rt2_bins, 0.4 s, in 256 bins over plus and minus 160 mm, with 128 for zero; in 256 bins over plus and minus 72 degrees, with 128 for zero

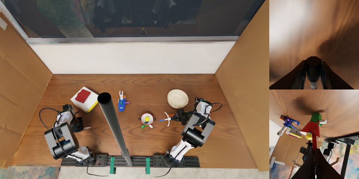R 245 -273 156, 8 81 -59, -92 -17 -36, 6. L 205 364 51, -3 -2 -100, 99 14 -3, 20. Camera -91 -44 1017, 55 2 -83, 1 -100 -1

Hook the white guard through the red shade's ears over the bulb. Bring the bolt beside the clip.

0 133 189 137 149 156 128 255 170 52 132 128 125 115 255
